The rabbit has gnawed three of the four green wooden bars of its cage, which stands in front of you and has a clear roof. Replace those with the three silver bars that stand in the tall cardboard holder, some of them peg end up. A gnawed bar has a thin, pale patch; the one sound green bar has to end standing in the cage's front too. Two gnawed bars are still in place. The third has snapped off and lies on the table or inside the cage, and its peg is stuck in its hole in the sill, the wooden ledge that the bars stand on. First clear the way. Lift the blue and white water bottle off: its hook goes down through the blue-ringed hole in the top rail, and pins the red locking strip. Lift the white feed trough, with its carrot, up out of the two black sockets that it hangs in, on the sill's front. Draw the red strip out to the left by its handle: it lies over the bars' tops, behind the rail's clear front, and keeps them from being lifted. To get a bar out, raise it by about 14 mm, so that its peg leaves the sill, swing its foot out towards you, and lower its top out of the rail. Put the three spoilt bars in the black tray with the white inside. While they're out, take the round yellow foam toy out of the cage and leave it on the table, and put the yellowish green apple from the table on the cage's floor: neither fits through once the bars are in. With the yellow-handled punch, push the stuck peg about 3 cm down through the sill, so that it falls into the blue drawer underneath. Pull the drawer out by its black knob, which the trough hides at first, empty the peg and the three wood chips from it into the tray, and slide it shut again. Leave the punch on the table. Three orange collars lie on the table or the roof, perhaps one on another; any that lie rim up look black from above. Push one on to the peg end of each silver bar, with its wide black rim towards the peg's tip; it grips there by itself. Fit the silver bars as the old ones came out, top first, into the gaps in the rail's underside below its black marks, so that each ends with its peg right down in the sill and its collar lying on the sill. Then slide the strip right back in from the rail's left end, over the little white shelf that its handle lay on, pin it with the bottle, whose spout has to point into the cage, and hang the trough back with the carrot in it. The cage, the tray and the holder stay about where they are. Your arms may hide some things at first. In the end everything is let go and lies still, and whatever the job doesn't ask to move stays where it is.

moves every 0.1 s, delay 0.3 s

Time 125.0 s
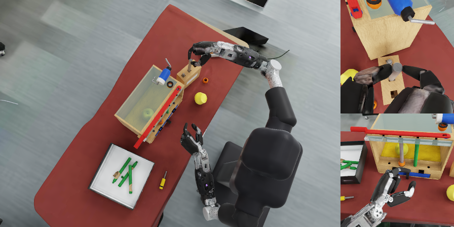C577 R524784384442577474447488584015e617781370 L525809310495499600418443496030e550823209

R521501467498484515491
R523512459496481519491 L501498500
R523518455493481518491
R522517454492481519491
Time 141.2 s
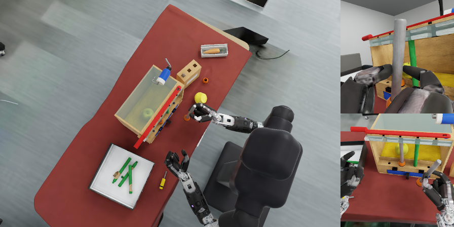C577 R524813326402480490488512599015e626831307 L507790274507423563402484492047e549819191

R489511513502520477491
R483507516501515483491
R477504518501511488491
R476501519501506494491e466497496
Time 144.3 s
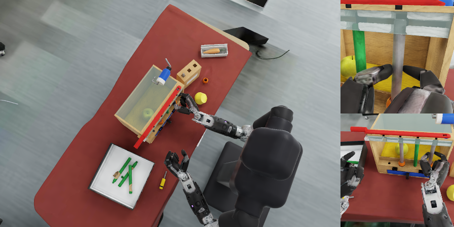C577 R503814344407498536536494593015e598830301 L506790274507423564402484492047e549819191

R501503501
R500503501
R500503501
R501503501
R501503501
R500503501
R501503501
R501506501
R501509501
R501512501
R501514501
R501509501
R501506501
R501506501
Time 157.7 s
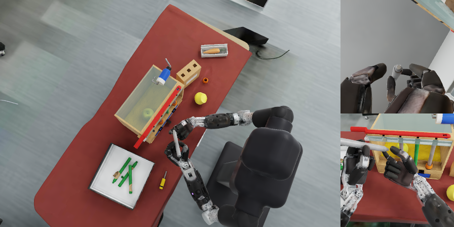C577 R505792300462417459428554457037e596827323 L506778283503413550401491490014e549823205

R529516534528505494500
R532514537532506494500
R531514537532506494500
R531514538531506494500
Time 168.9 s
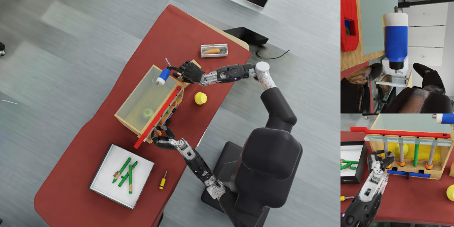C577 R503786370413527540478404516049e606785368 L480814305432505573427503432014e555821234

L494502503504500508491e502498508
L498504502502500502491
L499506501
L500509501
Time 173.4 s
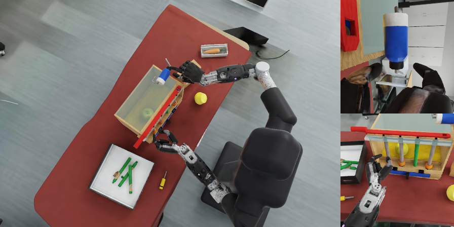C577 R503786370413527540478404516049e606785368 L484818298437480575426490434022e560824227

L519497466482495528500
L513487473479492525500
L507481478477490523500
L499473486474489518500e503498487
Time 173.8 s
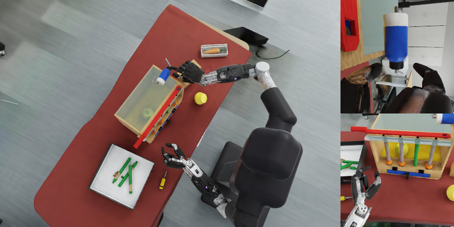C577 R503786370413527540478404516049e606785368 L494819283447471580439448441022e567827211

L492469491472487513500e497498491
L483463495472487507500
L478461500469488503500
L472457504469490500500
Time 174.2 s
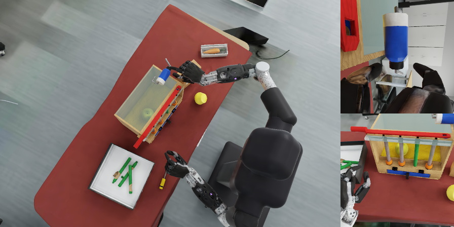C577 R503786370413527540478404516049e606785368 L495810275442486580468414461022e566826201

L467457506469492496500
L462458507470494493500
L459460508471495491500
L463478512482497495500e462475525
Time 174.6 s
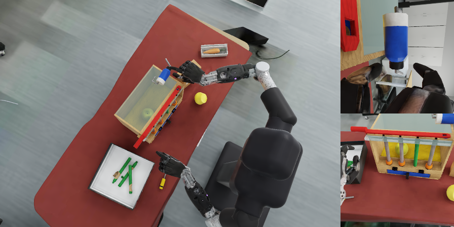C577 R503786370413527540478404516049e606785368 L484797275429523566469405500022e549821199

L471495516494499501500e489495528
L487507511
L497500503
hold
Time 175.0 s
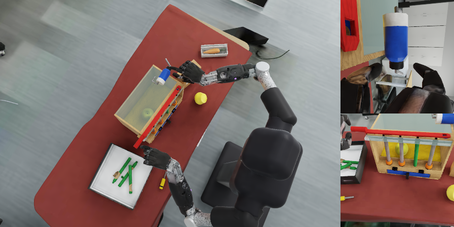C577 R503786370413527540478404516049e606785368 L469787279429550550459413529022e527808203

hold
hold
L496503504501500500517
L492506507501500500517
L490509509500500500509
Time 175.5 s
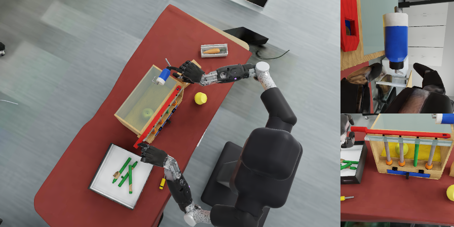C577 R503786370413527540478404516049e606785368 L467788280429550549459414529022e526809207

L490508509
L495505505
L499501501
hold
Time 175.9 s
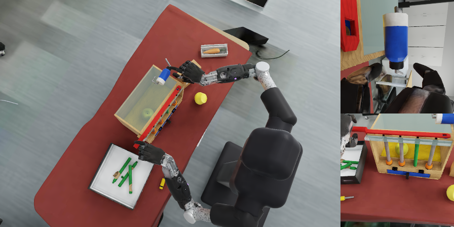C577 R503786370413527540478404516049e606785368 L464790283429550550459413528036e526809209

hold
L500500500500500500460
L500500500500500500460
L500500500500500500489
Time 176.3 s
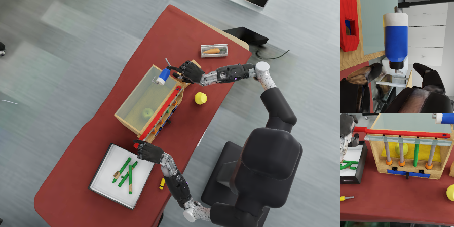C577 R503786370413527540478404516049e606785368 L463791284429550550459413528036e526809210

L500500500500500500488
L500500500500500500488
L500500500500500500488
hold
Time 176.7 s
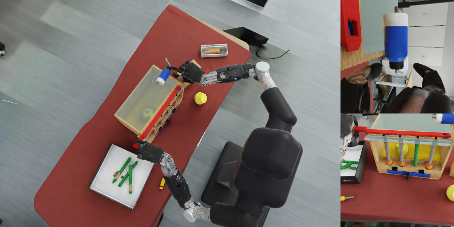C577 R503786370413527540478404516050e606785368 L463791284429550550459413528017e526808210

hold
L497493496501500499490
L495486493503500498490
L482488474
L471496458
L464501448
L464502448500499499490
L464501447
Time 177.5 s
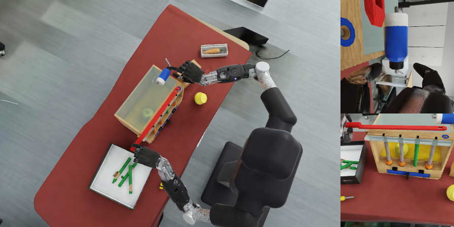C577 R503786370413527540478404516050e606785368 L458787277431550552458413526017e525807207

L465501447
L465501447
L465501448
L465500448
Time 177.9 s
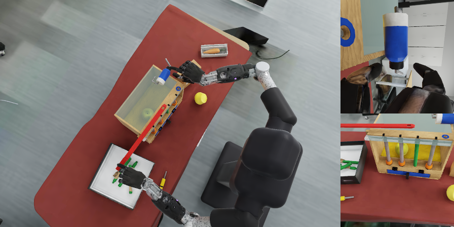C577 R503786370413527540478404516050e606785368 L443787257431550553457413526017e524804198

L465499449
L467501453
L471503458
L482508474
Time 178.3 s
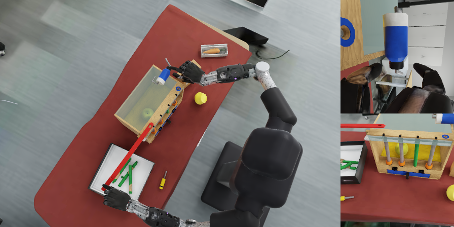C577 R503786370413527540478404516050e606785368 L429788235431550552457414526017e521798192

L492513487
L497509496
L499503499
hold
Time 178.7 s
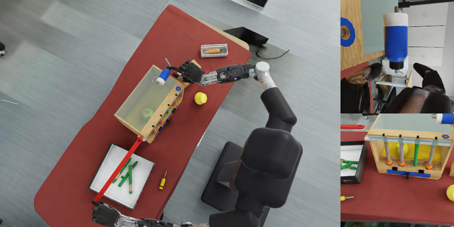C577 R503786370413527540478404516050e606785368 L419791221430550552457413526017e517791191

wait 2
L501504503497501502490
L502507505496501503490
L503508506497501502490
L503504507497500501490
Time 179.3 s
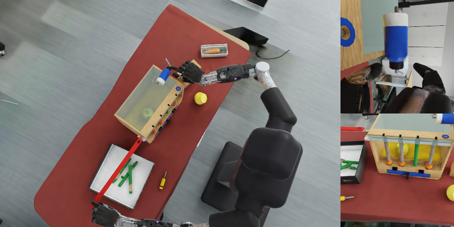C577 R503786370413527540478404516050e606785368 L418793221430550551457413526017e517792191

L505502509
L506502510
L507503510
L507502510
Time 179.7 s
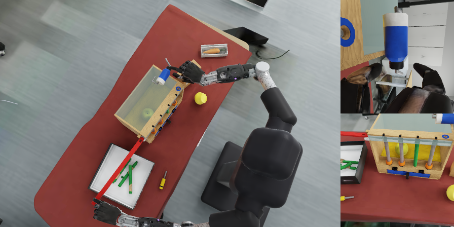C577 R503786370413527540478404516050e606785368 L420795223429550550460413530017e518793192

L504502506
L502502502
hold
hold
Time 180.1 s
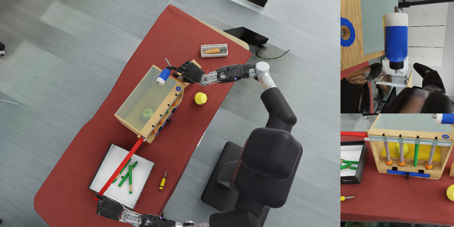C577 R503786370413527540478404516050e606785368 L422795227429550550460413531017e519795192

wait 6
L507500510
L515500520
L518501525
L517501524
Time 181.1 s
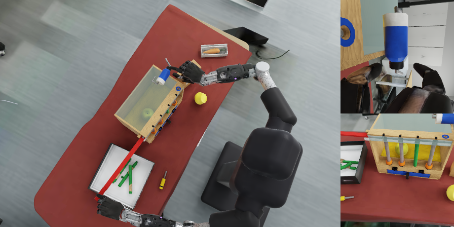C577 R503786370413527540478404516050e606785368 L423795228429551549460414531017e520796192

L518500525
L518500525501500500490
L518500525
L518500526
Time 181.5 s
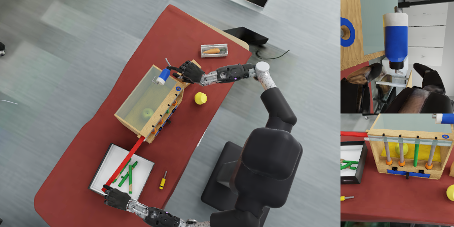C577 R503786370413527540478404516050e606785368 L430795238429551549460414531017e523801193

L519499527
L519499527
L519499527
L519500527
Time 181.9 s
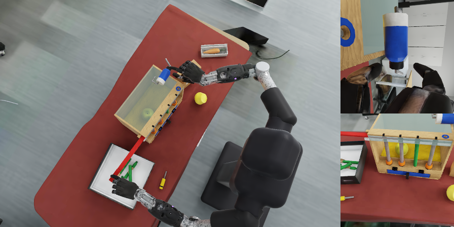C577 R503786370413527540478404516050e606785368 L438796249429551549459414530017e525804195

L519500527
L518499527
L518498527
L519498528
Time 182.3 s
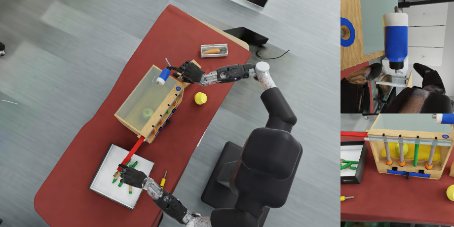C577 R503786370413527540478404516050e606785368 L446796260429551549459414530017e527807199

L519498527
L519498528
L518498527
L518499527
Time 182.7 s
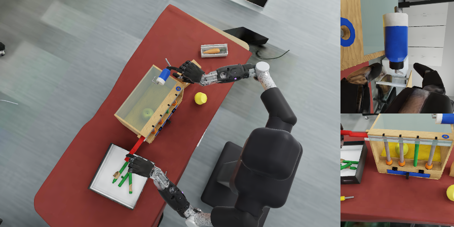C577 R503786370413527540478404516050e606785368 L453796271429551549459414530017e528809204

L513499520
L509499514
L507499510
L506499510
